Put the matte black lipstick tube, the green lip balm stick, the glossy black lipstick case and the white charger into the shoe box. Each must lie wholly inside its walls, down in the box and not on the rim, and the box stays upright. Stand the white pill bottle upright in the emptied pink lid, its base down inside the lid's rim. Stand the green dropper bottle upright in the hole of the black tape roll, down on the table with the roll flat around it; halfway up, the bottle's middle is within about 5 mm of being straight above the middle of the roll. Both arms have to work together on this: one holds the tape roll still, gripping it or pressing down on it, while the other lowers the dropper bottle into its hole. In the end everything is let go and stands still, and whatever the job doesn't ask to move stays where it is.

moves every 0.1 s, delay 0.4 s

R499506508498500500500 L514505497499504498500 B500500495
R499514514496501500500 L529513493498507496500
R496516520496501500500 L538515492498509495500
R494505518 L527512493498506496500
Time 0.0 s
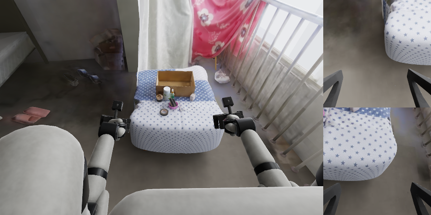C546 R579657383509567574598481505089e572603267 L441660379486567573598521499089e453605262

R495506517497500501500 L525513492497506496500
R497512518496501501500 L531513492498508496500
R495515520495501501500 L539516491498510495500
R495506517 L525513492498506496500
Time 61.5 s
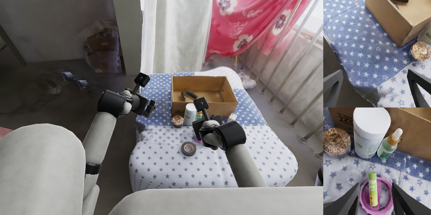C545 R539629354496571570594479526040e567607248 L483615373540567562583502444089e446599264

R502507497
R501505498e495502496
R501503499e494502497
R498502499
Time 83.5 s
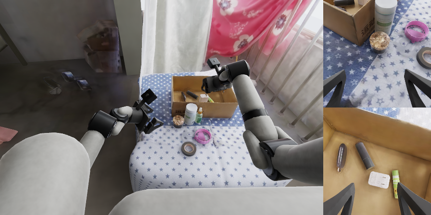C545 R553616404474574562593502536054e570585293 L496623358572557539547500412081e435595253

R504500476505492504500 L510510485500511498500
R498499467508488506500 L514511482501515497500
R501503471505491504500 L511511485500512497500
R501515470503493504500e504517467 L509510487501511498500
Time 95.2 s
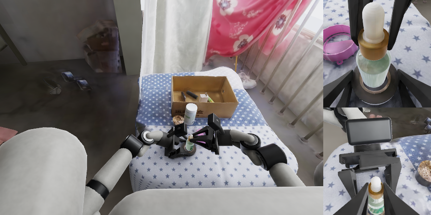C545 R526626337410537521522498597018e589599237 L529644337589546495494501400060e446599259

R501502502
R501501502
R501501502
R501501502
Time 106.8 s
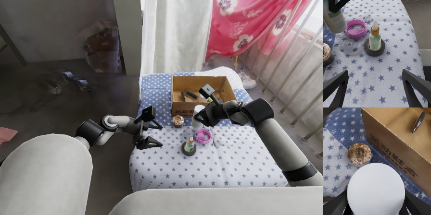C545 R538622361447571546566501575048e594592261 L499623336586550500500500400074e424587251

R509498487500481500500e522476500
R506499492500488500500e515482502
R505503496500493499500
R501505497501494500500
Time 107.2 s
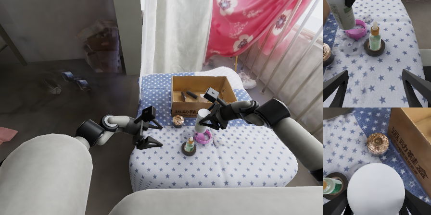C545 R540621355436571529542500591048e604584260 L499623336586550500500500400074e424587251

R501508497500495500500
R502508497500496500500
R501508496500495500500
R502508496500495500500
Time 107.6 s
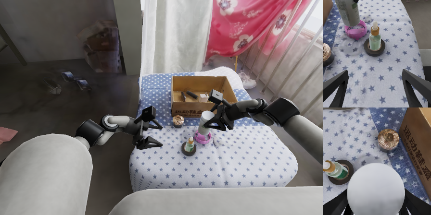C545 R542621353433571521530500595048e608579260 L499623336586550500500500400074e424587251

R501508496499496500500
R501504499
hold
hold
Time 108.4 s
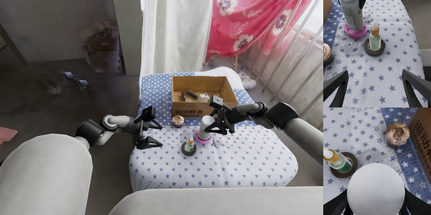C545 R543626351431571516523501597048e609578260 L499623336586550500500500400074e424587251

hold
hold
R498501500
R497502501
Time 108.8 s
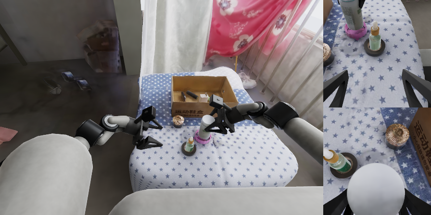C545 R543625351431571516523501597048e609578260 L499623336586550500500500400074e424587251

R497504501
R498506502
R498508501
R499508501
R499506501
R499506501
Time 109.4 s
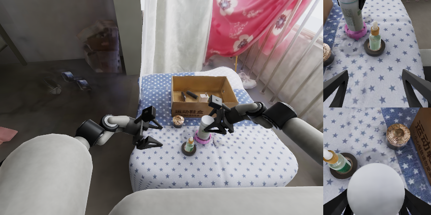C545 R543627351432571515522501597048e608578261 L499623336586550500500500400074e424587251

R499508500
R499506500
R499506500
R499507500
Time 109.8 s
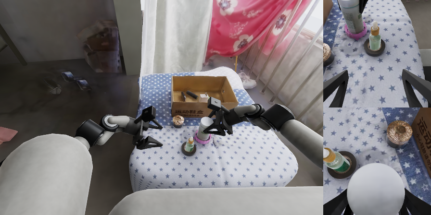C545 R542629351432571515522501598048e608579261 L499623336586550500500500400074e424587251

R499506500
R499503500
R499502500
R499502500
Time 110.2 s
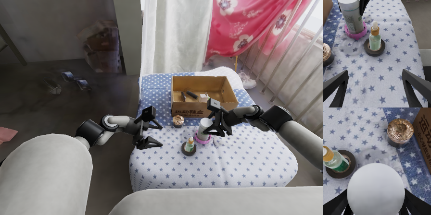C545 R542631351431571514522501598048e607580261 L499623336586550500500500400074e424587251

R499502500
R499503499
R500502500
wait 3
R500501500500501501517
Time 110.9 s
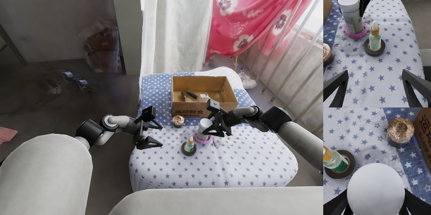C545 R542631352431571515522501598048e607580261 L499623336586550500500500400074e424587251

R500501500500501501517
R500501500500500500512
hold
hold
hold
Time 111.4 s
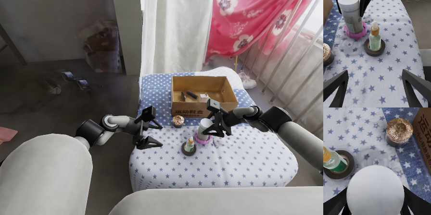C545 R542631352431571516522500597063e607580261 L499623336586550500500500400074e424587251

hold
R506494498
R513488496
R521480493
R524478489
R524474488
R523472488
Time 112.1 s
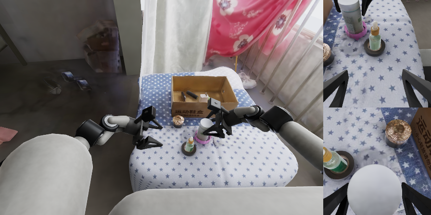C545 R544627353431571517523499597064e609578260 L499623337586550500500500400074e424587251

R513485491
R504501493497499500500
R498507494497499501500
R499503497
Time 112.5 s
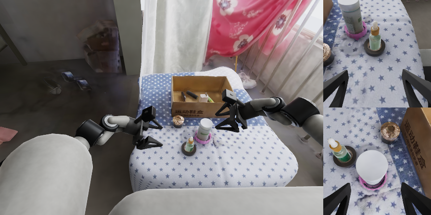C545 R554614350431570518523498597064e614573256 L499623337586550500500500400074e424587251

R500503498
R500503498
R500503498
R500502499
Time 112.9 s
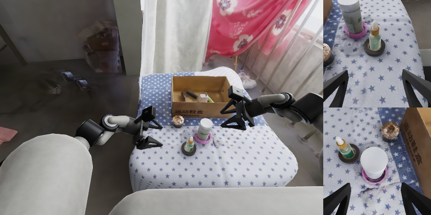C545 R555614349431571517522498597064e615571255 L499623337586550500500500400074e424587251

R500502499
hold
hold
hold
hold
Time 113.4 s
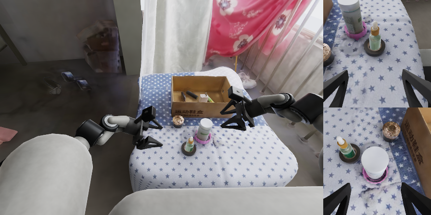C545 R555614349431571516522499597064e615571255 L499623337586550500500500400074e424587251

hold
hold
hold
hold
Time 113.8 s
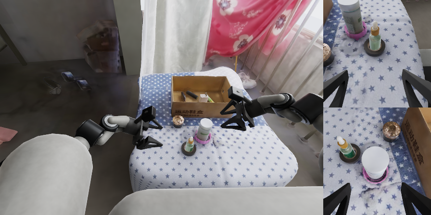C545 R555614349431571516522499597064e615571255 L499623337586550500500500400074e424587251

hold
hold
hold
hold
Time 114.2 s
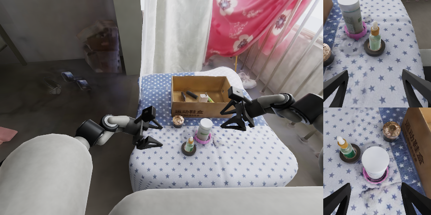C545 R555614349431571516522499597064e615571255 L499623337586550500500500400074e424587251

done
